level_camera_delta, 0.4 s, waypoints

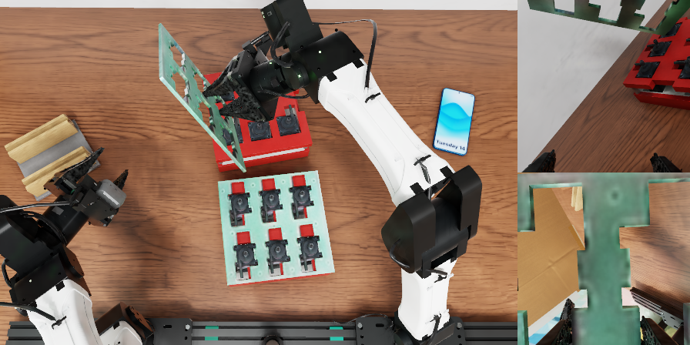R -70 647 344, -82 56 -7, 54 75 -39, 36. L -241 670 241, 48 20 86, 59 65 -48, 48. Camera 903, 0 95 32, 100 0 0

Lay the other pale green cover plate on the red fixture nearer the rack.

R528529532523497477464 L477559464488491494501
